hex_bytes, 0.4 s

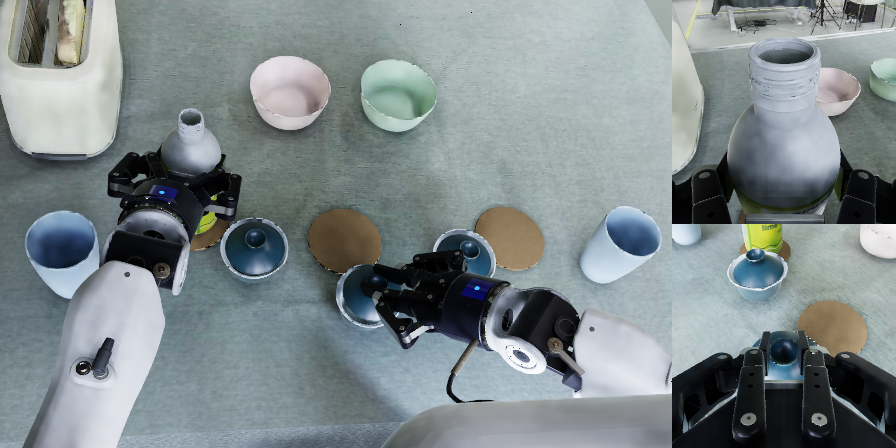R 167 770 387, -66 58 48, 59 1 81, 26. L -59 731 516, 14 43 89, 99 0 -16, 66. Camera 861, 13 85 51, 99 -15 0

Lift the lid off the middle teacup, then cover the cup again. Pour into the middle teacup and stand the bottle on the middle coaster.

8BA94B43C800800800FFFA4289D6BB8638518FEB54
